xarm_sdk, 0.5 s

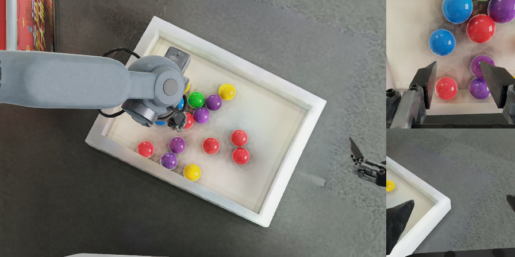R 310 -340 240, 79 21 -58, 27 -96 1, 101. L 342 62 98, 0 0 -100, -41 -91 0, 50. Camera 122 -8 1188, 19 1 -98, 4 -100 0
right.set_servo_cartesian([309.5, -339.8, 240.4, 179.4, -54.8, 16.0])
right.set_gripper_position(850)
left.set_servo_cartesian([341.5, 62.0, 97.8, 179.9, 0.1, -24.3])
left.set_gripper_position(422)

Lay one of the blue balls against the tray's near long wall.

left.set_servo_cartesian([358.3, 72.5, 89.6, 180.0, 0.1, -24.2])
left.set_gripper_position(420)
